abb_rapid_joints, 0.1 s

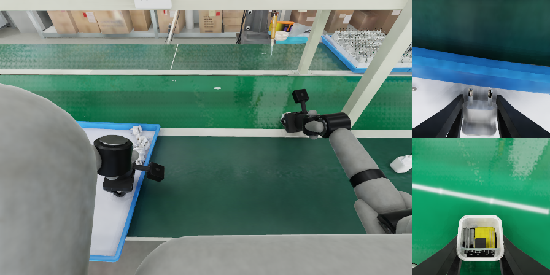R joints -8 23 -3 -96 19 43 -9, 651 -255 14, 77 15 -62, 19 -98 0, 35. L joints -41 74 -71 -130 -28 60 -65, 360 303 23, -4 27 -96, -99 -11 0, 33. Torso joints 570. Base. Camera 64 59 539, 69 0 -72, -1 -100 -1
T_ROB_R: MoveAbsJ [-7.9,23.4,-2.5,-96.1,19.3,43.5,-8.9], vmax, fine, tool0;
T_ROB_R: g_MoveTo 35.3;
T_ROB_L: MoveAbsJ [-41.5,74.3,-71.4,-129.7,-27.8,59.6,-65.5], vmax, fine, tool0;
T_ROB_L: g_MoveTo 33.2;
Set_torso [570.0];
Set_base [0.0,0.0,0.0];

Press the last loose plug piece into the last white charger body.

T_ROB_R: MoveAbsJ [-7.8,23.5,-2.5,-96.7,19.3,43.6,-9.1], vmax, fine, tool0;
T_ROB_R: g_MoveTo 0.0;
T_ROB_L: MoveAbsJ [-41.7,74.7,-71.9,-131.0,-27.9,60.4,-65.7], vmax, fine, tool0;
T_ROB_L: g_MoveTo 0.0;
